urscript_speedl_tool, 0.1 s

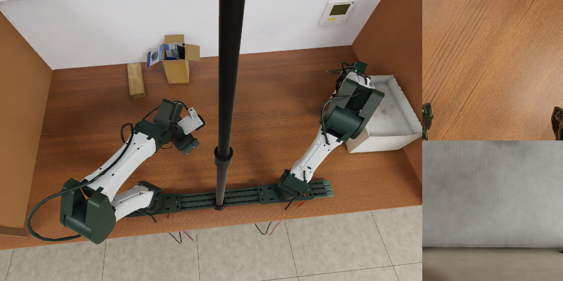R 550 793 532, 49 87 1, 6 -2 -100, 93. L -96 739 406, 34 84 43, 58 18 -80, 93. Camera 890, -1 89 46, 100 2 0

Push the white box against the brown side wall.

speedl(in_tool([0.035, 0.000, 0.020, 0.03, -0.01, 0.03]), a=5) # right
rq_move(1) # right
speedl(in_tool([0.000, 0.000, 0.000, 0.00, 0.00, 0.00]), a=5) # left
rq_move(0) # left
